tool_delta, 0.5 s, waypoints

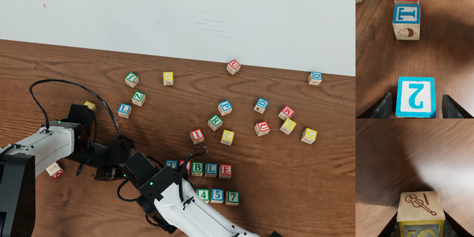R -13 754 124, -1 100 0, 76 0 -65, 29. L -97 754 242, 76 64 -6, -8 -1 -100, 48. Camera 777, 2 89 46, 100 -3 0

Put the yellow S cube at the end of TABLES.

R500500464508501500489 L511497491502500502501
